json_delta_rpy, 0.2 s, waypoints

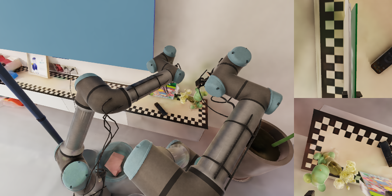R 374 -366 405, 47 1 -88, -1 100 0, 87. L 634 -157 233, 25 8 -96, -93 29 -22, 8. Camera -232 -19 951, 70 -2 -72, -3 -100 0

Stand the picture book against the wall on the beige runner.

{"left": {"position": {"x": 7.9, "y": -3.0, "z": 2.6}, "rotation": {"roll": -0.4, "pitch": 0.0, "yaw": 0.4}, "grip": 0.43}}
